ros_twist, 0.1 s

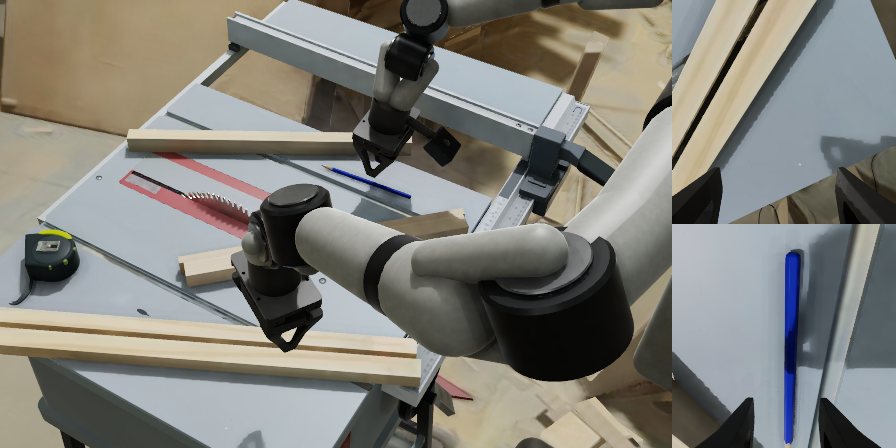R 489 -33 44, 14 3 -99, -18 98 0, 30. L 366 337 129, 0 0 -100, -91 41 1, 52. Camera -40 770 931, 41 -55 -73, -79 -61 1

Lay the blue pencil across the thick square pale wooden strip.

right_twist: {linear: {x: 0.017, y: 0.000, z: -0.015}, angular: {x: 0.00, y: 0.00, z: 0.00}}
right_gripper: {position: 0.030}
left_twist: {linear: {x: 0.000, y: 0.000, z: 0.000}, angular: {x: 0.00, y: 0.00, z: 0.00}}
left_gripper: {position: 0.052}
